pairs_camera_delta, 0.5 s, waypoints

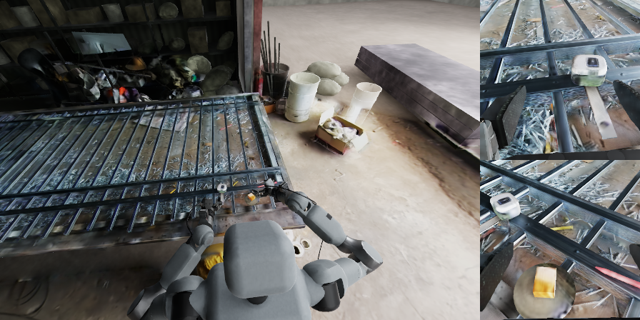R 109 154 1170, -56 -15 82, 75 -52 42, 100. L -168 227 1166, 2 -41 91, 100 -3 -3, 78. Camera 1153, -3 -70 -71

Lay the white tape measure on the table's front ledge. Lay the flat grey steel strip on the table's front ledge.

R: position x=-70 y=-1 z=+31 rotation rx=-8.0 ry=-8.9 rz=-16.6 | L: position x=+26 y=+19 z=+28 rotation rx=-3.8 ry=-1.4 rz=-1.0 grip=-15
